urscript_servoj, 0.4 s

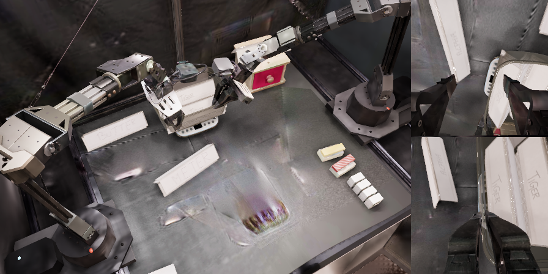R joints -31 10 24 54 24 -72, 197 -8 117, 3 71 -71, 100 -5 -1, 3. L joints 32 -3 19 -8 66 28, 174 149 169, -6 -18 -98, 99 7 -8, 63. Camera -388 331 928, 50 -26 -82, -46 -89 0
servoj([-0.5410, 0.1820, 0.4118, 0.9413, 0.4198, -1.2540]) # right
rq_move(244) # right
servoj([0.5602, -0.0543, 0.3271, -0.1392, 1.1483, 0.4814]) # left
rq_move(3) # left

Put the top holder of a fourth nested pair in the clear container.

rq_move(255) # right
servoj([0.3640, -0.1007, 0.5156, -0.0564, 0.9726, 0.2008]) # left
rq_move(0) # left
